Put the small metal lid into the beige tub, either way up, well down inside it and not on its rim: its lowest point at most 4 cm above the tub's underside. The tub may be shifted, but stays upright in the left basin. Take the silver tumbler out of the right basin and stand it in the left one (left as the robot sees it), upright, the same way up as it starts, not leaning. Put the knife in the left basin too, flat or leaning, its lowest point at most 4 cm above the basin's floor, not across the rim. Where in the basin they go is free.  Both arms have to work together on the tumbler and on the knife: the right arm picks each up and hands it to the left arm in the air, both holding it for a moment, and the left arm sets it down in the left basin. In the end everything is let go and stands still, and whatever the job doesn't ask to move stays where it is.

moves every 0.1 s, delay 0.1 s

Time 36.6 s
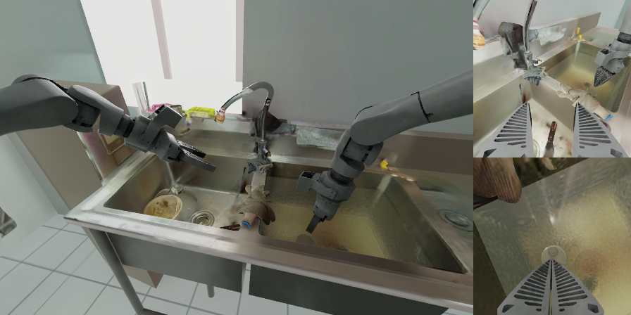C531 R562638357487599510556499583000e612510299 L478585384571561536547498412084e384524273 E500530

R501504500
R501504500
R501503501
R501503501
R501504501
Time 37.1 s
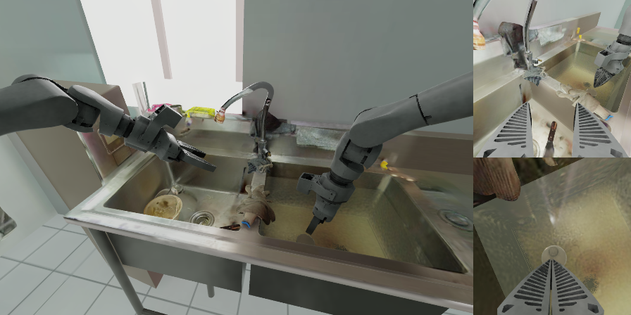C531 R562640356487599510556499583000e612510299 L478585384571561536547498412084e384524273 E500530

R501504500
R501503500
R501503501
R501504500
R501504501
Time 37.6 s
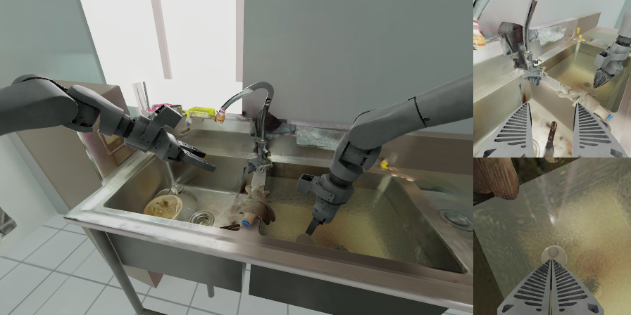C531 R562641356486599510556500583000e612511300 L478585384571561536547498412084e384524273 E500530

R502504501
R502503501
R506502501
R510502501
R511501501
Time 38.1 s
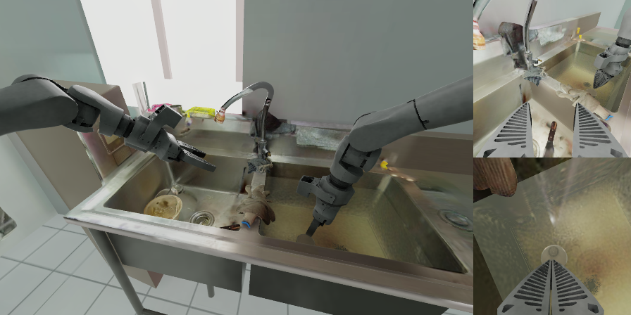C531 R563643356487599510556500583000e612512299 L478585384571561536547498412084e384524273 E500530

R511499502
R511499502
R512499503
R513499502
R509499502
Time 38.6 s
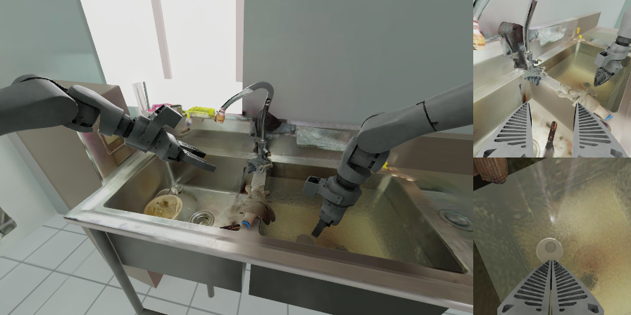C531 R568643356487599509556500583000e615512297 L478585384571561536547498412084e384524273 E500530

R509499502
R511499502
R512499503
R511499503
R511500502
